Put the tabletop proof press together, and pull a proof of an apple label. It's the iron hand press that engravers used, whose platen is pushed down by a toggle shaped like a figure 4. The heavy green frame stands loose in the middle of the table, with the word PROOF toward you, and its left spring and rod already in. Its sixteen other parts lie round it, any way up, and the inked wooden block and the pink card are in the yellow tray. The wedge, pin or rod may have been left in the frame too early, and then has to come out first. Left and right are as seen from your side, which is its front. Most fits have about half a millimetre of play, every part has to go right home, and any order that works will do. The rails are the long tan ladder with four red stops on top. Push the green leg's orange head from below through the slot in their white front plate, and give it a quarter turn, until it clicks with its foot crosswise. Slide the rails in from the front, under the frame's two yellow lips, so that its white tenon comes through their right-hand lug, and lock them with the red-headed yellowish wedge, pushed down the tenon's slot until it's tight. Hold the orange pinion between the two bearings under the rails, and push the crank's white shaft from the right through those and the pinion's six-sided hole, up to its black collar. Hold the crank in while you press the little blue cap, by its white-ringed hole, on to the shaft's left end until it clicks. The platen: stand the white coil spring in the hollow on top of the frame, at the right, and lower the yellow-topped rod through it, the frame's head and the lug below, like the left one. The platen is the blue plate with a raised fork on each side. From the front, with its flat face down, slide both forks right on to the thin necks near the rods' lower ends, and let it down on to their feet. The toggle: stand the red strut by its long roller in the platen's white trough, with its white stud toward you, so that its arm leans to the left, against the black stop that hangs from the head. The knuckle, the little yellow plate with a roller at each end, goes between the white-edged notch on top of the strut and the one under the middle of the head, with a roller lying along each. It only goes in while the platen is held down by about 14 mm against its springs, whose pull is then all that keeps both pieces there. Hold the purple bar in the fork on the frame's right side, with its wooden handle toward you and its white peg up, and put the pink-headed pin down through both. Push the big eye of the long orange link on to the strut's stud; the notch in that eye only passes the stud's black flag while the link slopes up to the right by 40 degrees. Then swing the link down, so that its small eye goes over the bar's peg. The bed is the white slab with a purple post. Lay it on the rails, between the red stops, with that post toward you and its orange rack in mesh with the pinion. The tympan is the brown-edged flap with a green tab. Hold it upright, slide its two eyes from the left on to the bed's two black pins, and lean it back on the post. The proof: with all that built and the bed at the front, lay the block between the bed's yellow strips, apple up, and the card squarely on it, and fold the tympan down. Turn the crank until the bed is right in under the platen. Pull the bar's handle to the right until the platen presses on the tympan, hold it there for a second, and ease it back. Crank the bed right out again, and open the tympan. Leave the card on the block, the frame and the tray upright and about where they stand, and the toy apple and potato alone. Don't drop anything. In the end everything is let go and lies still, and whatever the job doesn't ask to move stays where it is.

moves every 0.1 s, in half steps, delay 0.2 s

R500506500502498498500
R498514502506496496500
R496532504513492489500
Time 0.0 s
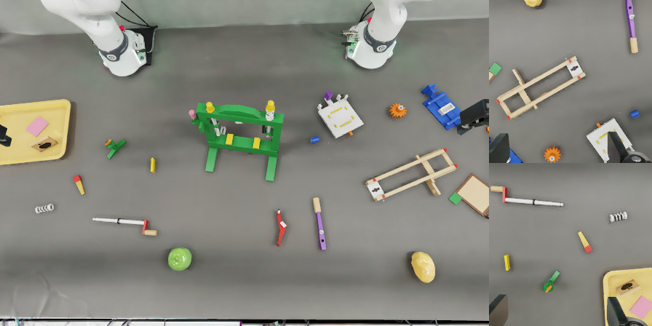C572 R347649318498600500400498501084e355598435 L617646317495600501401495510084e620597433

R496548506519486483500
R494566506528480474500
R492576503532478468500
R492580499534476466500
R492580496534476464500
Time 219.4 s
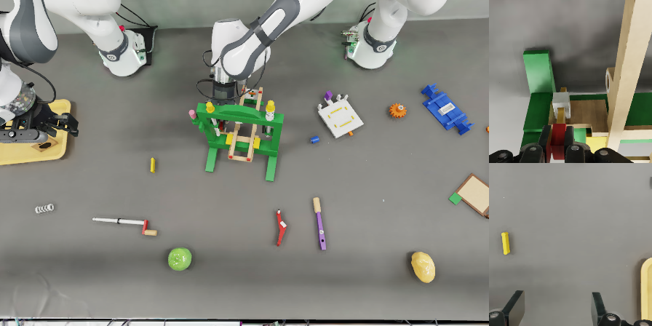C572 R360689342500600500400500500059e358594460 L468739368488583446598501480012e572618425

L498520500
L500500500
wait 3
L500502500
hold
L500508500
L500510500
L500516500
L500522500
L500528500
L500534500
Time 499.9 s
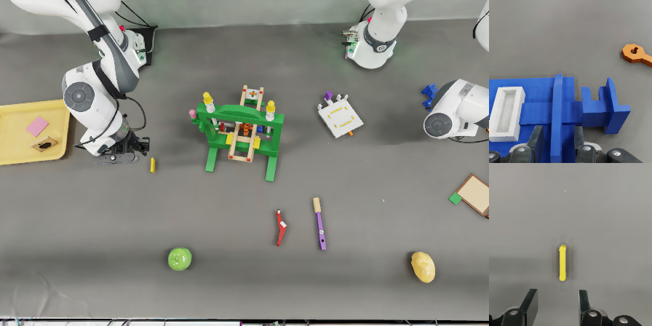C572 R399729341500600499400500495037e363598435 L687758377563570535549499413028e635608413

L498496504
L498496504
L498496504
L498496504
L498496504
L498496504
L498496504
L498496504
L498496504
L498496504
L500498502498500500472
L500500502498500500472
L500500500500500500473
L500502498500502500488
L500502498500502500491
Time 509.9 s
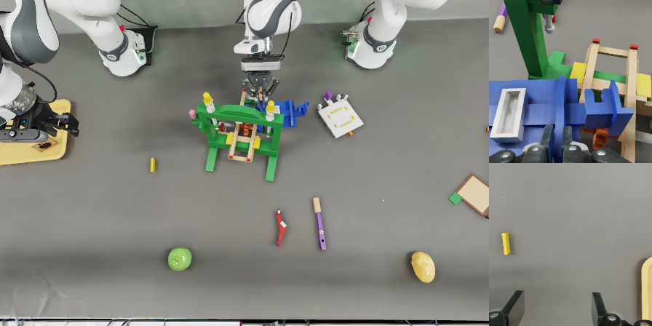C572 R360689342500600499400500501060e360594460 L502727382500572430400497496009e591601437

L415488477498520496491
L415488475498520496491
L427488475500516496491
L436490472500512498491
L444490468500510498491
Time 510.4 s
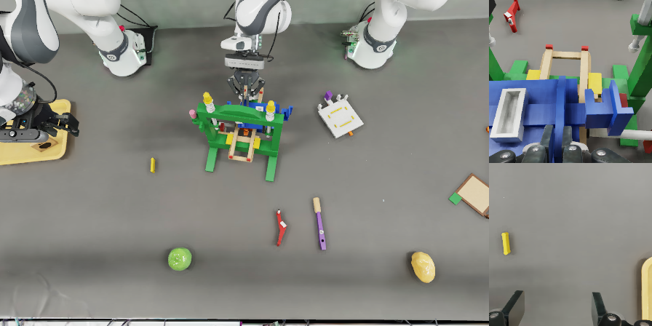C572 R360689342500600499400500501060e360594460 L488725382491570429401498511009e588604434

L450490467498508498491
L454490467498508498491
L464490472
L470490470
L476490466
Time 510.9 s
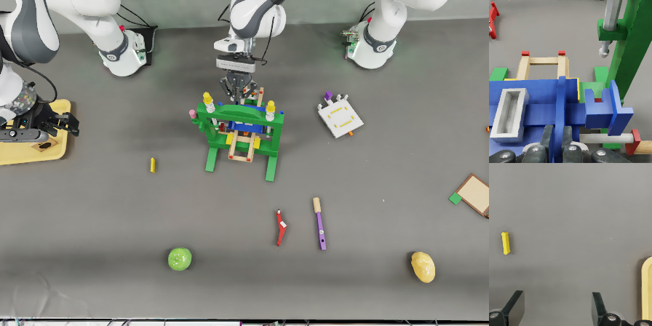C572 R360689343500600500400500501060e360594460 L481725380486570430402498518009e585606431

L476488462
L478490465
L478490465
L480490467
L480490471
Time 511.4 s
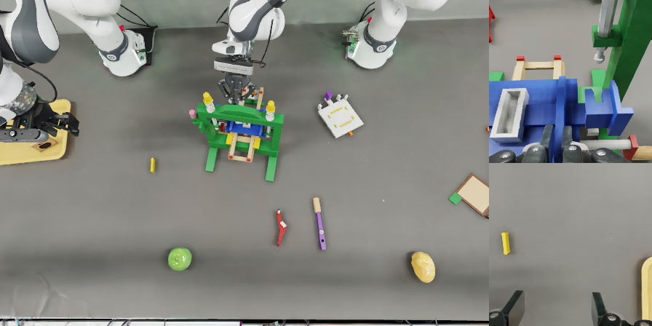C572 R360689343500600499400500501060e360594460 L480725378486570430402498519009e585607430

L482490473
L481490477
L483490477
L483490477
L483490477
L485492479
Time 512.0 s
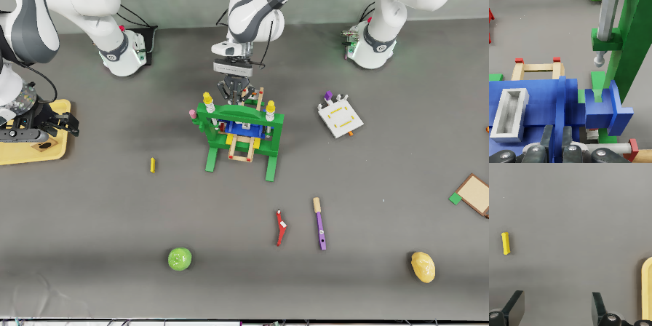C572 R360689343500600499400500501060e360594460 L480725377486570430402499519009e584607429

L491496485
L499500492
L504502496
L506500498
L506498500
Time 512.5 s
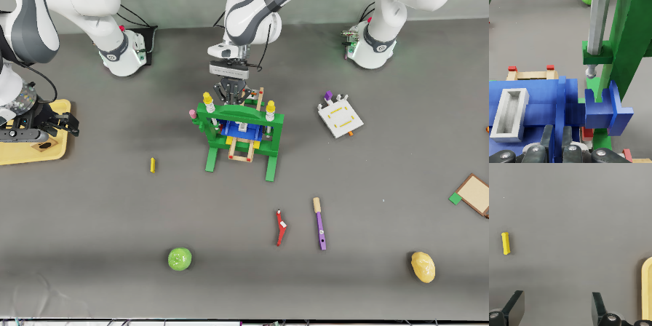C572 R360689343500600499400500501060e360594460 L477724374485570431402498519009e584608428

L504496502
L504496502
L502496504
L502496504
L502496504
L504496502
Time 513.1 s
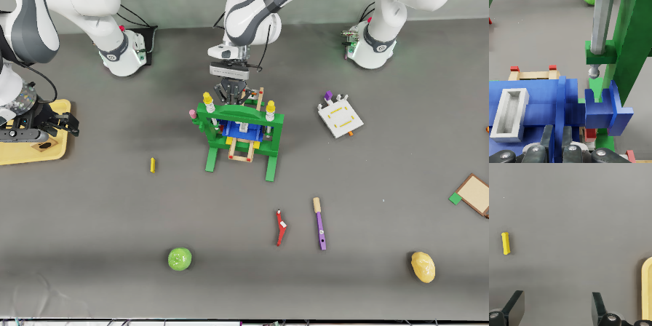C572 R360689343500600499400500501060e360594460 L477724374486570430402499519009e583608427

L504498500
L504498498
L504498500
hold
hold
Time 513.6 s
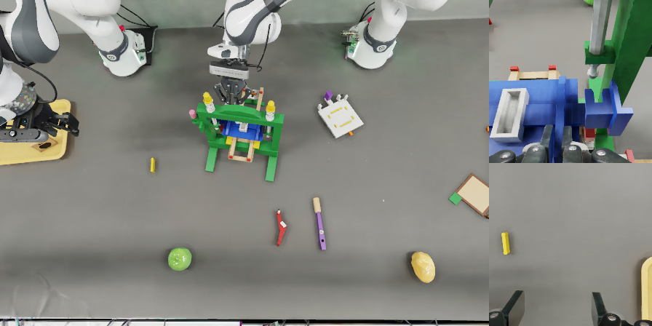C572 R360689343500600499400500501060e360594460 L477724374486570430402499519009e583608427

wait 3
L504498500
L504498500
L502500498
L502500494
L501502492
L499502490
L497502488
L497502490
L495502490
L495502492
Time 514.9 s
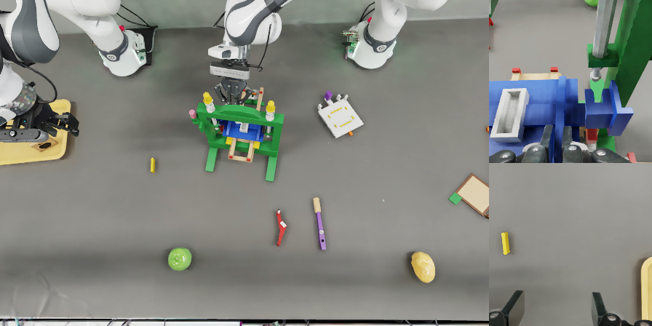C572 R360689343500600499400500501060e360594460 L478723373486570430402499518009e584608427

L492502494
L492502494
L492502494
L492502494
L492502496
L492504496
L492504499
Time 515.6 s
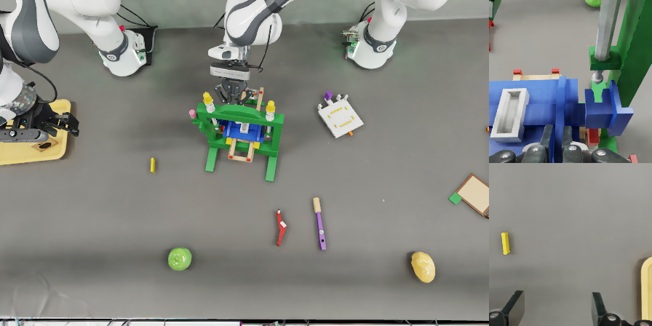C572 R360689343500600499400500501060e360594460 L478723372487570430402499518009e584608427

L492506501
L494508504
L494508504
L494508502
L496504502
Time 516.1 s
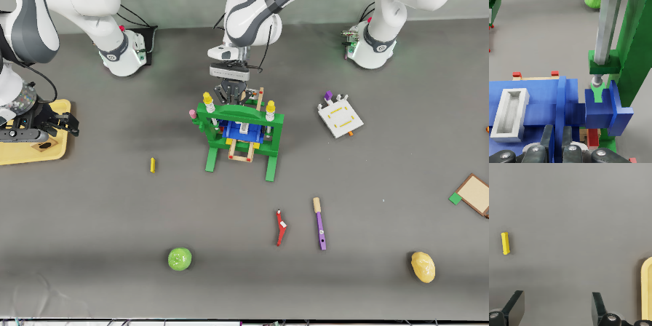C572 R360689343500600499400500501060e360594460 L478723372486570430402499518009e584608427

L496502500
hold
hold
hold
hold
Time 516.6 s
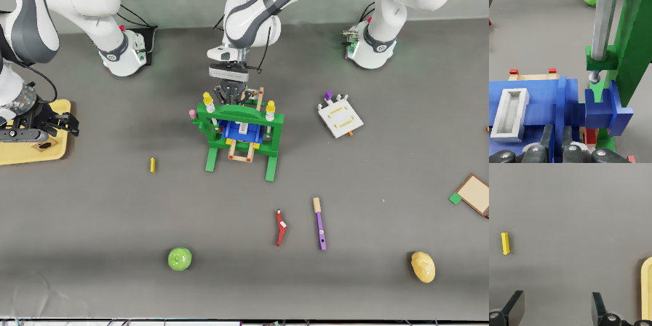C572 R360689343500600499400500501060e360594460 L477724372486570430402499518009e583609426

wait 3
L500498496
L500498494
L499498490
L497498488
L497498484
L495500482
L495502482
L495504478
L495502478
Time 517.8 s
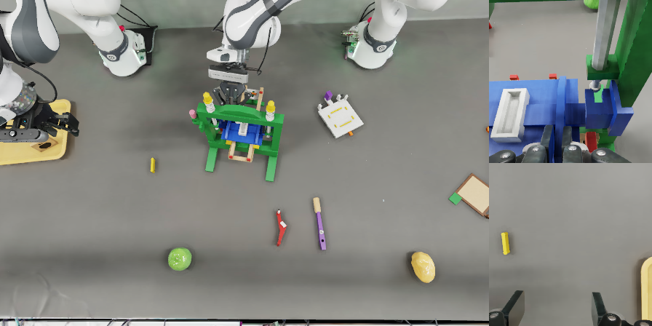C572 R360689343500600499400500501060e360594460 L477723370486570430402499518009e583609426

L496502474
L500500500
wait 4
L500500498498498498491
L500502496
L498502494498496498491
L497502488496496496491
L497504482496494496491
L497502482496496496491
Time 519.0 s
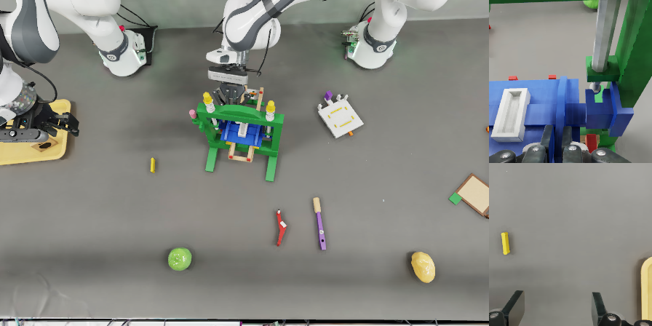C572 R360689343500600499400500501060e360594460 L476723369486570430402500519009e583610426

L495502478
L496500472
L494500470
L494500468
L494498468
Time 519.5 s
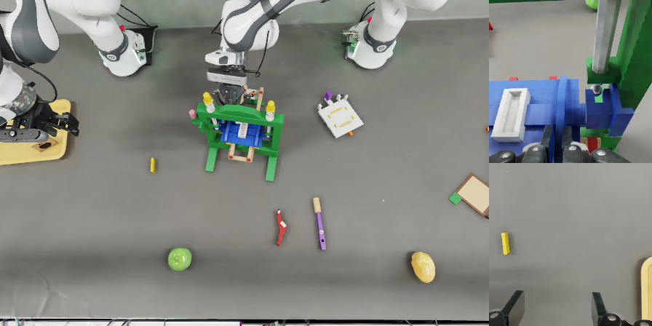C572 R360689343500600499400500501060e360594460 L476724368488570429402501517009e582610425

L496498468
L496498466
L496498466
L496498466
L496498466
L496498466
L496498466
L500500500500500500491
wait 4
L500498498
L500498494
L499498492
L499498486
L497496480
L497496480
L496496474
L496496470
L496496468
L494496466
L494496468
L494496468
L494496466
L494496468
L494496468
L494496468
L494496468
L494496468
L496496468
L496496470
L496496472
L498496476
L497498482
L499498486498502500491
L501498490
L500498494
L500498494
L500498496
L500498494
L498498494
L498498494
L499500492
L499500492
L499502492
L501502490
L503502490
L503500488
L505500488
L505498488
L505496488
L503494486
L503492486
L501492486
L499492486
L497494486
L495494486
L495496486
L495498486
L495500486
L497502486
L499502484
L501502484
L501502484
L503500484
L503498484
L503498484
L503496484
L501496484
L499496482
L499496478
L498498474
L498498470
L496498468
L496498466
L496498466
L496498468
L496498466
L496498468
L496498466
L496498468
L496498468
L496498468
L496498468
L496498470
L498496472
L498496476
L499496480
L499496486
L501496490
L500496494
L500496494
L500496496
L498496494
L498496494
L497496492
L497498492
L497500492
L499502490
L501502490
L503502488
L505500488
L505498488
L505496486
L507494486
L505492486
L503490486
L499490486
L497490486
L495490486
L493492486
L493494486
L493498486
L493500486
L495502484
L497502484
L499502484
L501500484
L503500482
L503498482
L503496482
L503496482
L501494484
L499494480
L497496478
L498496474
L496496470
L496496468
L494496466
L494496466
L494496466
L494496466
L494496466
L494496466
L494496466
L494496466
L494496466
L496496468
L496496470
L496496472
L496496476
L497496480
L499496486
L499496490
L498496494
L498496494
L498496496
L496496494
L496496494
L495498492
L495498492
L495500492
L497504490
L499504490
L501504488
L503502488
L505500486
L505496486
L507494486
L503490486
L501488486
L499488486
L495488486
L493490486
L491492485
L491494485
L489498485
L491500485
L493502484
L497504484
L499504484
L501502482
L503500482
L505498482
L505496482
L503494482
L501494482
L499494480
L497494478
L496496474
L496496470
L494496468
L494496466
L494496466
L494496466
L494496466
L494496466
L494496466
L494496466
L494496466
L494496466
L494496468
L494496468
L496496472
L496496476
L497496480
L497496484
L499496488
L499496492
L498496494
L498496494
L496496494
L497496492
L495498492
L495500492
L495502490
L497504490
L499506488
L503506488
L505504486
L507500486
L507496484
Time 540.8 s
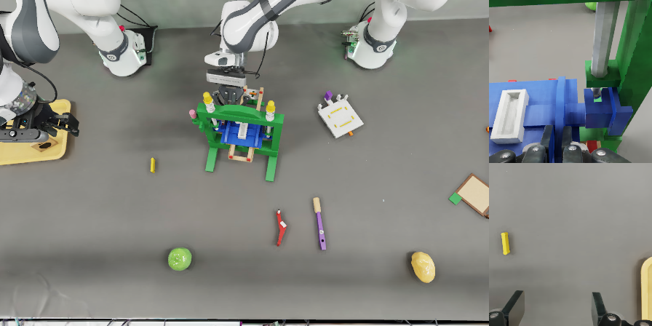C572 R360689343500600499400500501060e360594460 L476724367488569429402501518009e582611424

L507494484
L505490484
L503488484
L499488486
L495486486
L493490486
L489492485
L489496485
L489500485
L491502483
L493506484
L497506484
L499506482
L503504482
L505502480
L505500480
L505496480
L503496482
L501494482
L499496480
L498496476
L496496472
L496496468
L494496466
L494496464
L494496464
L494496464
L494496464
L494496464
L494496464
L494496464
L494496464
L494496464
L494496466
L494496468
L496496470
L496496474
L497496480
L497496484
L499496488
L499496492
L498496494
L498496496
L496496494
L494496494
L495498492
L493500492
L495504492
L495506490
L499508490
L503508488
L505506486
L509502487
L509498487
L509494485
L507490484
L503486484
L499486486
L495486486
L491488485
L489490485
L487496485
L487500485
L489504485
L491506483
L495508484
L499508482
L503506482
L507504482
L507500482
L507496482
L505496482
L501494482
L499496480
L497496478
L496496474
L494496470
L494496468
L494496466
L494496466
L494496466
L494496466
L494496466
L494496466
L494496466
L494496466
L494496466
L494496466
L494496468
L496496472
L496498474500500500491
L497498480
L499498484498502498491
L499498488
L501498492
L500496494
L500496496
L498496494
L496496494
L494500494
L493502492
L495504492
L497508492
L501510490
L505510488
L507506488
L511504487
L513498487
L513494485
L509490485
L507486486
L501484486
L497484486
L493486486
L489490487
L487494487
L487500487
L489504485
L491508485
L497510484
L501510484
L505508482
L509504483
L509500483
L509496483
L507496482
L505494482
L501496480
L499496478
L498496474
L496496470
L496496468
L496496466
L496496466
L496496466
L496496466
L496496466
L496496466
L496496466
L496496466
L496496466
L496496468
L496498470
L498498474
L497498480
L499498486
L501498492
L500498494
L502498500
L502496506
L503494508
L503494510500502498491
L503494510
L503492510
L503492510
L503492510
L503492510
L503492510
L503492510
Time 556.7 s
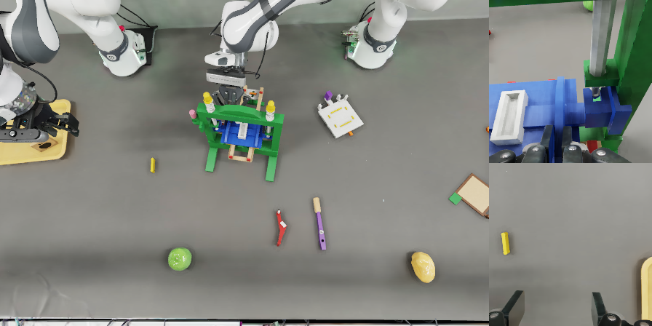C572 R360689343500600499400500501060e360594460 L476724367487569429402502520009e582611424

L503494510
L503496508
L502500506
L502502502
hold
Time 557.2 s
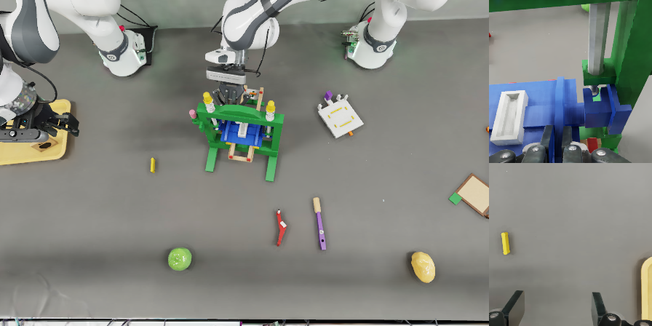C572 R360689343500600499400500501060e360594460 L476723368487569428402503521009e582610425

hold
hold
hold
hold
L500502496
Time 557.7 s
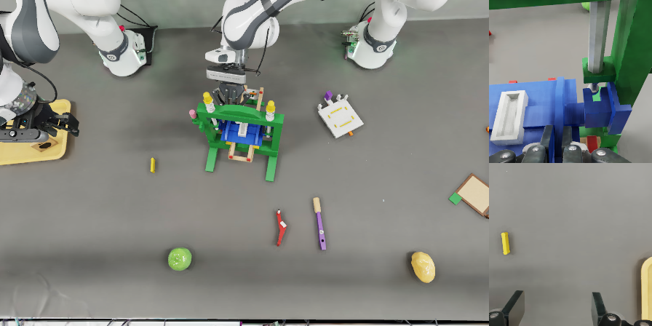C572 R360689343500600499400500501060e360594460 L476723369487569429402503521009e582610426

L500502494
L501502492
L499502490
L499502484
L497502482
L497502478
L496502474
L496502472
L494502468
L494502468
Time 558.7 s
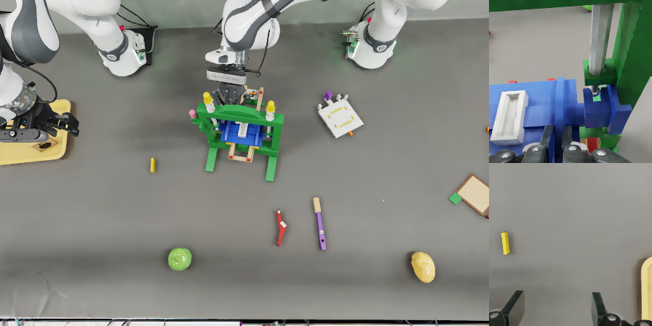C572 R360689343500600499400500501060e360594460 L476723368487569429402502520009e583610425

L494504466
L494504470
L496504472
L496504476
L495504478
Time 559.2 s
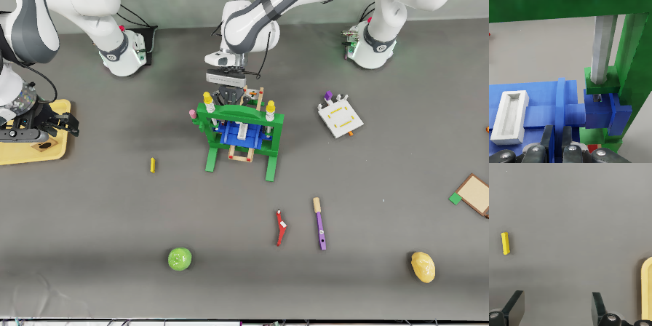C572 R360689343500600499400500501060e360594460 L476723366487570429402502520009e583610424

L495504480
L497504480
L497504482
L497504486
L500500500500500500491
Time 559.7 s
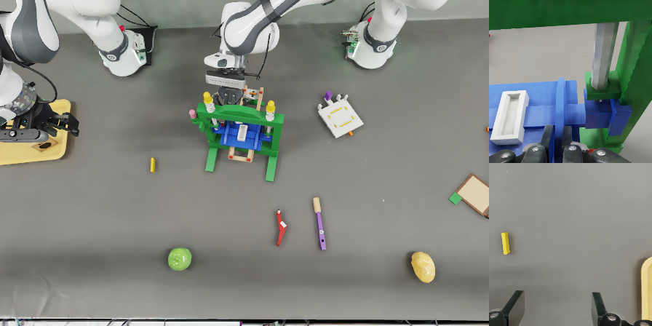C572 R360689343500600499400500501060e360594460 L475723365487570429402502520009e582611424

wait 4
L500502500
L500504498
L500508498498500500491
L500510496
L498514496496500498491
L498518494
L498518494494500498491
L498518494494500498491
L498514494492500497491
L498512494494500500491
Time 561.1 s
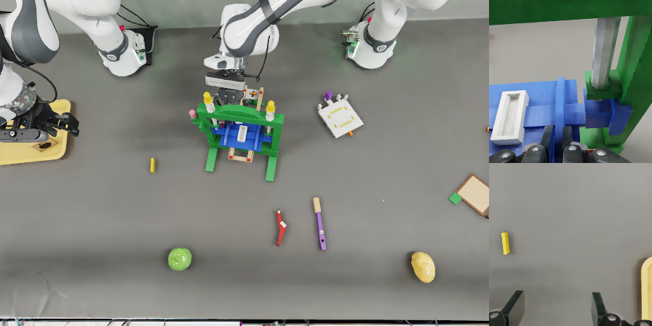C572 R360689343500600499400500501060e360594460 L475724364487570430402502520009e582611423

L498512494
L498510494
L498510494
L498510494
L498510494
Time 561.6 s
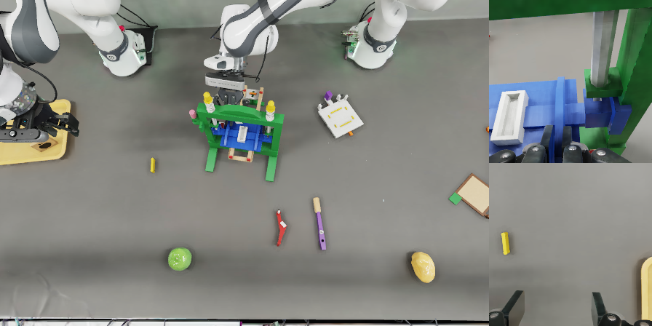C572 R360689343500600499400500501060e360594460 L475725364488569429402504521009e582612423

L498510494
L498510494
L498510494496498502514
L498508494496498502510
L498508494496498502510
L498512502
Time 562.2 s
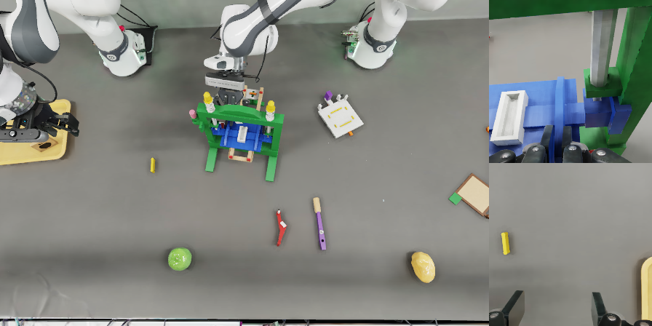C572 R360689343500600499400500501060e360594460 L475724364488569428402504521013e581612423

L497514512
L497510518
L497502514
L499502512
L504502504
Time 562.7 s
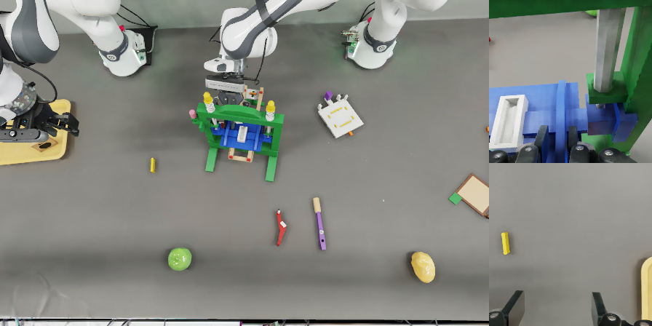C572 R360689343500600499400500501060e360594460 L475726362488567427402504520019e580613422

L506502500
L508500499
L506500498
L506500498
L506500498
L506500498
L506500498
L506500498
L506500500
L506500500
L504500502
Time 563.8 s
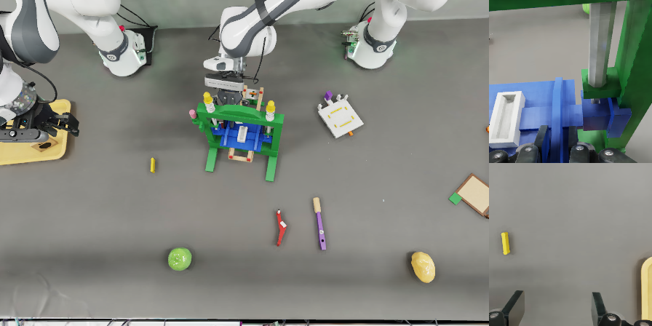C572 R360689343500600499400500501060e360594460 L475726363488567427402503520019e580613423

L504500504
L504500504
L504500504
L504500504
L502500504
L502500504
L500500504
L498500504
L498500504
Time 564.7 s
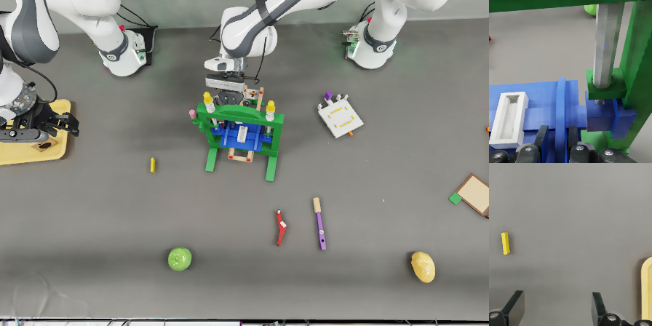C572 R360689343500600499400500501060e360594460 L476726363488567427402504520019e581613423

L498502504
L498502504
L498500504
L498500504
L498500502
L498500502
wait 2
L500496506
L499490512
L504474524
L508458535
L516428537502500496500
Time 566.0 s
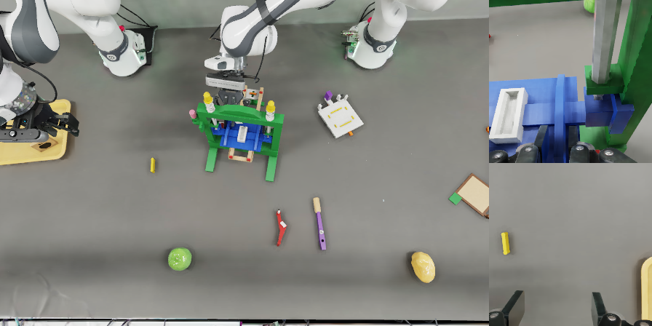C572 R360689343500600499400500501060e360594460 L475726365488568428402503519019e581612423

L522400533504500492500
L533368514513500487500
L540348499519500483500
L547336483523498481500
L548332473527498480500
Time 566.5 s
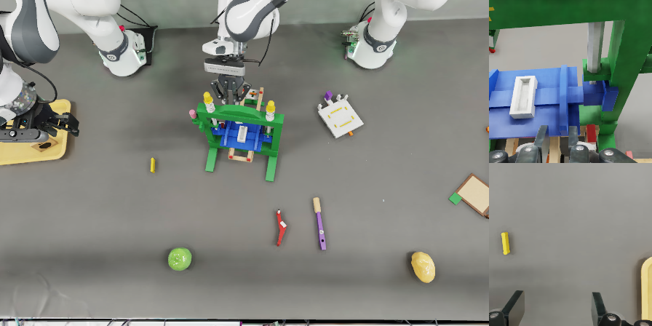C572 R360689343500600499400500501060e360594460 L478715374491575435402505519019e586606430

L544332469529498480516
L538334470533500480516
L532338470535500482516
L528340468539500486500
L525350455541500493500
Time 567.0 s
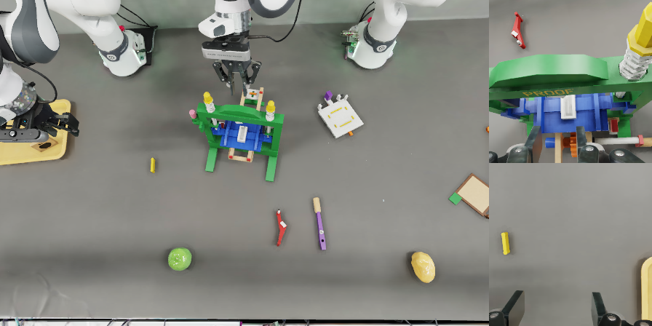C572 R360689343500600499400500501060e360594460 L487685371502588452403512519033e596598440

L524358443542500497500
L519392427538502502500
L513428415536502506500
L509462416532502508500
L510496412525502510500
